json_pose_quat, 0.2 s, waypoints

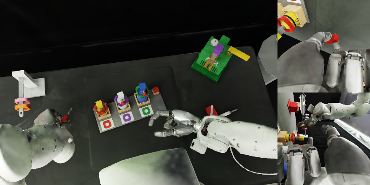R 322 -59 173, -25 97 1, -79 -20 58, 38, tips -54 -71 200, -51 -118 200, -27 -76 100, -7 -79 93, 14 -82 84. L 438 266 77, 15 -22 -96, 59 80 -9, 13, tips -43 84 192, -42 105 192, -26 77 98, -6 78 94, 16 80 88. Camera 170 25 1028, 32 -6 -94, -18 -98 0
{"right": {"position": [0.322, -0.059, 0.173], "rotation": [0.245, -0.397, 0.581, 0.667], "gripper": 0.038, "thumb": [-0.054, -0.071, 0.200], "index": [-0.051, -0.118, 0.200], "middle": [-0.027, -0.076, 0.100], "ring": [-0.007, -0.079, 0.093], "little": [0.014, -0.082, 0.084]}, "left": {"position": [0.438, 0.266, 0.077], "rotation": [0.107, 0.301, 0.944, -0.082], "gripper": 0.013, "thumb": [-0.043, 0.084, 0.192], "index": [-0.042, 0.105, 0.192], "middle": [-0.026, 0.077, 0.098], "ring": [-0.006, 0.078, 0.094], "little": [0.016, 0.080, 0.088]}}

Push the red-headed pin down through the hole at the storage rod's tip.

{"right": {"rotation": [0.244, -0.397, 0.582, 0.667], "gripper": 0.040, "index": [-0.051, -0.117, 0.199], "little": [0.014, -0.082, 0.085]}, "left": {"position": [0.443, 0.279, 0.072], "rotation": [0.137, 0.140, 0.972, -0.129], "gripper": 0.000, "middle": [-0.026, 0.077, 0.099]}}
